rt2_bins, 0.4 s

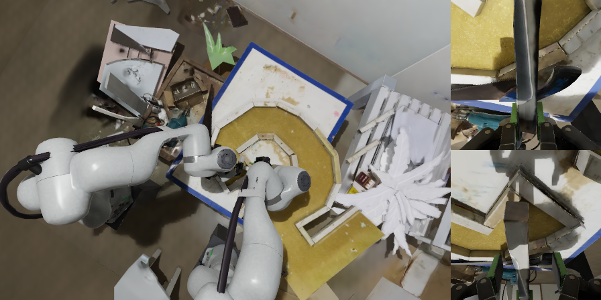R 432 -193 210, -14 40 -90, -95 -32 1, 63. L 386 -17 204, -6 17 -98, -95 -32 1, 22. Camera 377 -93 1359, 7 4 -100, 53 -85 0

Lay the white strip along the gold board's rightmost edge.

0 128 128 129 128 128 128 74 128 128 128 128 128 128 254
